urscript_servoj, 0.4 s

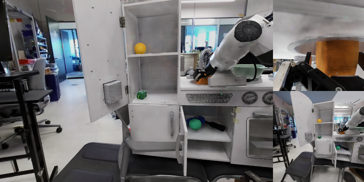R joints -34 44 27 -98 -135 155 125, 775 -127 15, 76 -31 -58, 37 93 -1, 84. Camera 183 434 173, 92 -30 -25, -33 -94 -6
servoj([-0.5895, 0.7672, 0.4664, -1.7135, -2.3610, 2.7060, 2.1836])
rq_move(10)

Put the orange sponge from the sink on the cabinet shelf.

servoj([-0.5940, 0.7630, 0.4676, -1.7175, -2.3693, 2.7119, 2.1980])
rq_move(137)
